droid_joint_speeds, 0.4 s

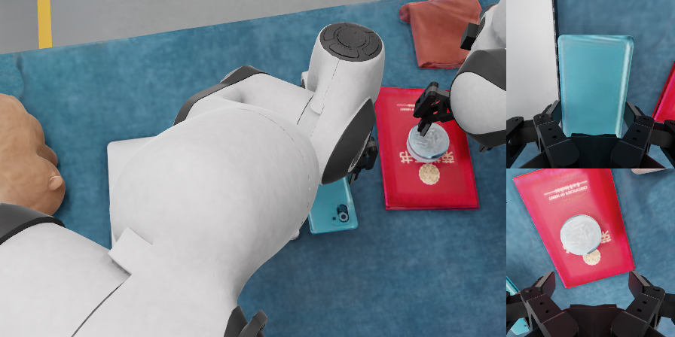R joints -89 19 75 -140 -23 134 -15, 441 -340 125, -12 6 -99, -44 -90 -1, 85. L joints -40 29 -1 -114 -7 137 -80, 427 -146 58, -15 0 -99, 0 -100 0, 71. Camera 148 17 905, 35 -6 -94, -16 -99 0

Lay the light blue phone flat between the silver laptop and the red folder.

[0.00, 0.00, 0.00, 0.00, 0.00, 0.00, 0.00, 0.00, -0.02, 0.17, -0.01, 0.14, 0.00, 0.04, 0.00, 0.63]
